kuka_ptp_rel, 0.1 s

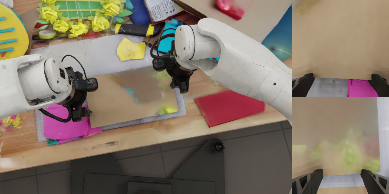R joints -27 -54 8 -89 0 40 67, 408 -78 29, -3 19 -98, 99 14 0, 50. L joints 161 39 -126 -112 -61 35 -19, 338 179 33, 3 -20 -98, -98 -21 1, 70. Camera 142 -3 893, 23 1 -97, 0 -100 -1

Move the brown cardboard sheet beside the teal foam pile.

R: PTP_REL {A1 -0.11, A2 0.56, A3 0.11, A4 -0.40, A5 0.05, A6 0.08, A7 -0.10}
R: GRIP(50.0)
L: PTP_REL {A1 -0.61, A2 1.12, A3 0.89, A4 0.01, A5 -1.19, A6 -0.61, A7 0.79}
L: GRIP(69.8)
